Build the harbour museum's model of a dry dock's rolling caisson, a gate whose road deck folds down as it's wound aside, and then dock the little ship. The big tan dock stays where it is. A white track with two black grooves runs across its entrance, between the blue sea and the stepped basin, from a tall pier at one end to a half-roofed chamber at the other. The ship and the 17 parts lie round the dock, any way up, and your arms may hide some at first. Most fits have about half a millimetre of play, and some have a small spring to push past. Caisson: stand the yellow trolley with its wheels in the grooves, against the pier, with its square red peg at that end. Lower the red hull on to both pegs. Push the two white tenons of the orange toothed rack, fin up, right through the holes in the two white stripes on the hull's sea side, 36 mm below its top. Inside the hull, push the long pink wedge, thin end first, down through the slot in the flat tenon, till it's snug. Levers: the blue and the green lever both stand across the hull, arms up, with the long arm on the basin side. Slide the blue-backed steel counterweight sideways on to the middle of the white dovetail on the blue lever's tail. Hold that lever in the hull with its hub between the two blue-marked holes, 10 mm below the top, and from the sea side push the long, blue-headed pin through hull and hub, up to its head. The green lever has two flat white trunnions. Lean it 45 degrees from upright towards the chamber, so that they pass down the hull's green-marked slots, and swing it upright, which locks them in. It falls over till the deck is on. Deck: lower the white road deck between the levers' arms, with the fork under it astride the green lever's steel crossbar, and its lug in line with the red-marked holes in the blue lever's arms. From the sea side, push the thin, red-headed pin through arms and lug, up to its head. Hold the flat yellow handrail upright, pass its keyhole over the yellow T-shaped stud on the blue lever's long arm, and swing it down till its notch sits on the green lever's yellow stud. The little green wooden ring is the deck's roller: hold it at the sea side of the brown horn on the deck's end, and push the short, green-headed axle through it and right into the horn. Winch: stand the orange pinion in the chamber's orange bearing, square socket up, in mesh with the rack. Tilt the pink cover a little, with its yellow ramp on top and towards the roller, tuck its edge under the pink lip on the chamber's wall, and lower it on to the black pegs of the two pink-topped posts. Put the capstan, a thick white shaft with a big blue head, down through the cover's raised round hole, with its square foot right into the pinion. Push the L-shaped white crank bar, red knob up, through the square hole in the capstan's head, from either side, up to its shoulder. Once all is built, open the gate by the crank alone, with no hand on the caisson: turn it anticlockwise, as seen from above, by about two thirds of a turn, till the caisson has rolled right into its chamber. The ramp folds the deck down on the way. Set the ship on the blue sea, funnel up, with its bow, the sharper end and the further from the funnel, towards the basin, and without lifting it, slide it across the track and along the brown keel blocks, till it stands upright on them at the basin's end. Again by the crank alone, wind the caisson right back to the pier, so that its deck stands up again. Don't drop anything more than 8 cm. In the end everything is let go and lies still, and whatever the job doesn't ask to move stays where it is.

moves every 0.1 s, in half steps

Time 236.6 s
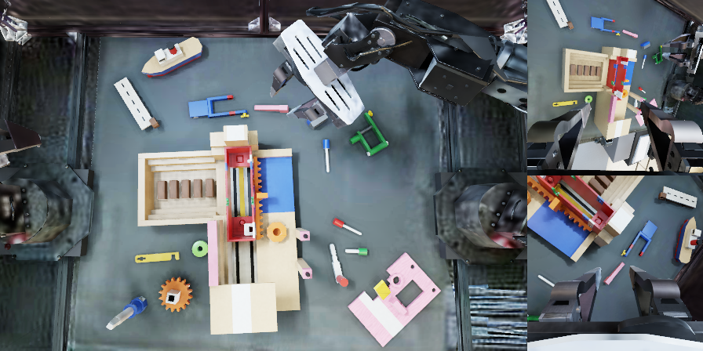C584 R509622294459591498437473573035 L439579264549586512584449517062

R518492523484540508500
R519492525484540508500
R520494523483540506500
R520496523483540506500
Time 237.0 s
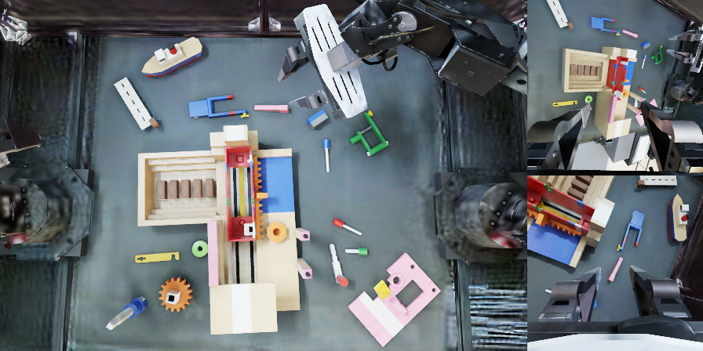C584 R512620299454589501463479590035 L439579264549586512584449517062

R520494521484540508500
R520494521484538508500
R520494523482538508500
R520496523482538508500
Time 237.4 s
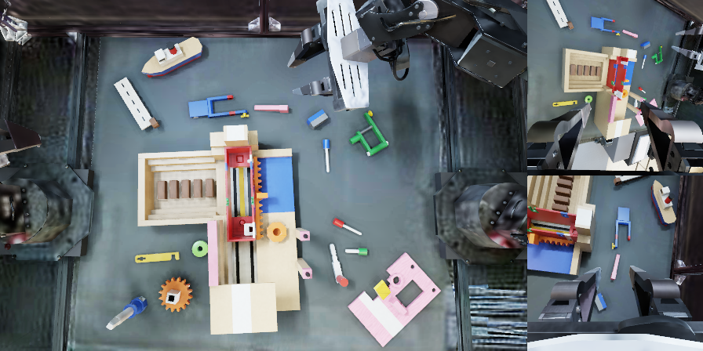C584 R514618303449586504487488598035 L439579264549586512584449517062

R520502521480540509500
R508534518480532509500
R499566517480526511500
R496564512484518508500
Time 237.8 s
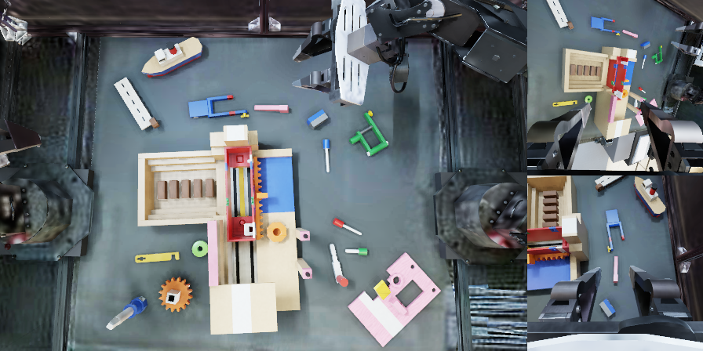C584 R515621306444582506507498600035 L439579264549586512584449517062

R494576506489510504500
R492590503492504501500
R492602503494500500500
R496578501493500498500
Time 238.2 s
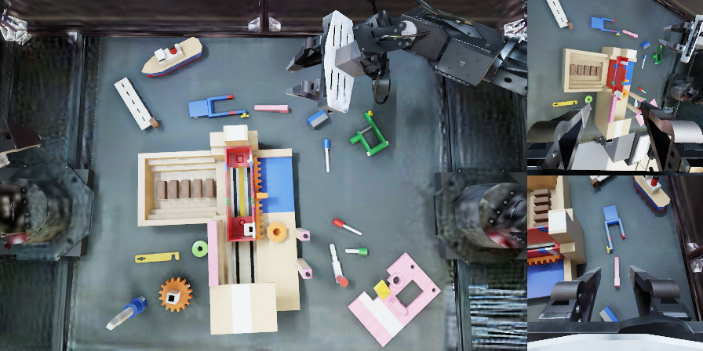C584 R513632307441581505509501600035 L439579264549586512584449517062

R502578499494502496500
R506586498496502495500
R508594497
R511596496496502495500
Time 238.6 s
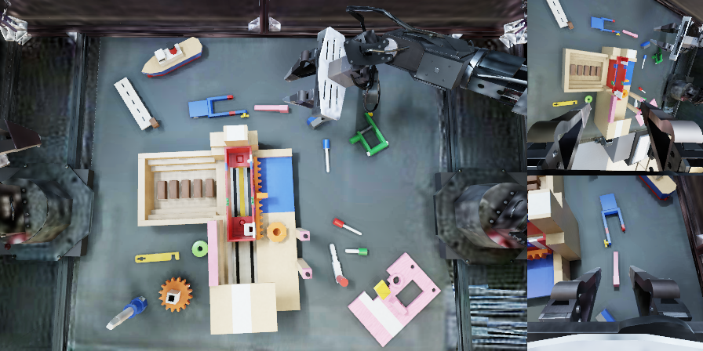C584 R513643308442581505510501600035 L439579264549586512584449517062

R515594495496504495500
R515580495498504494500
R515568495498504494500
R517564494498502494500
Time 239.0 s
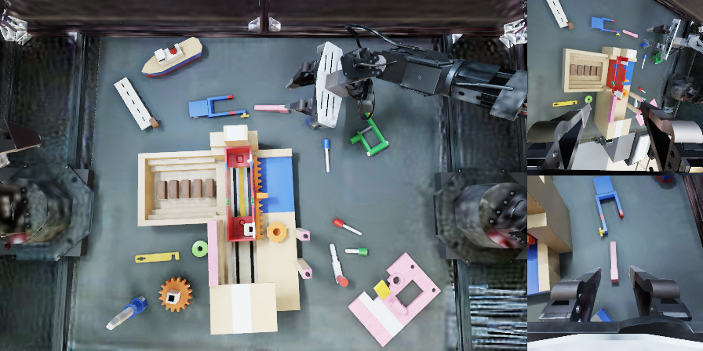C584 R515655308442581507512500599035 L439579264549586512584449517062

R516560492497502492500
R514548491496502493500
R511544490496500495500
R509540490496500495500
